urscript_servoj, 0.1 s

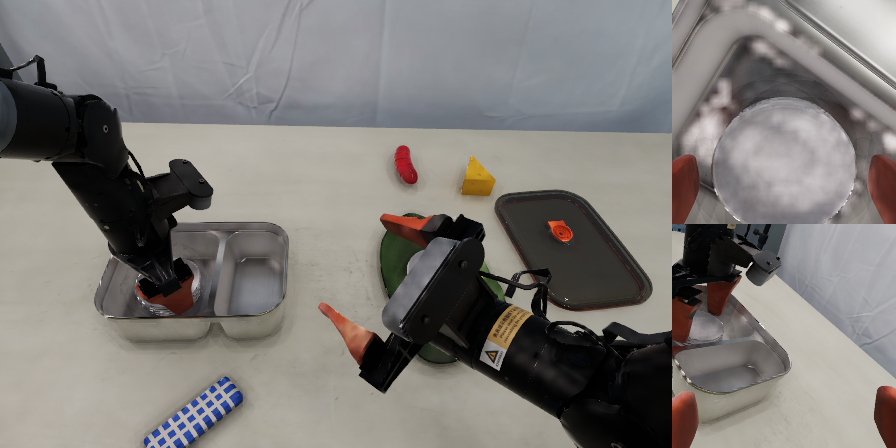R joints 41 94 -16 -8 -61 -19, 266 -37 156, 67 71 -21, 72 -57 40, 96. L joints -14 109 -65 -9 47 46, 340 196 45, 6 -11 -99, -80 -60 2, 93. Camera -7 -6 485, 71 -1 -70, 1 -100 2
servoj([0.7097, 1.6368, -0.2876, -0.1335, -1.0653, -0.3398]) # right
rq_move(9) # right
servoj([-0.2517, 1.9039, -1.1262, -0.1529, 0.8158, 0.8073]) # left
rq_move(15) # left

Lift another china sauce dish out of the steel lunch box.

servoj([-0.2524, 1.9039, -1.1248, -0.1504, 0.8141, 0.8041]) # left
rq_move(17) # left
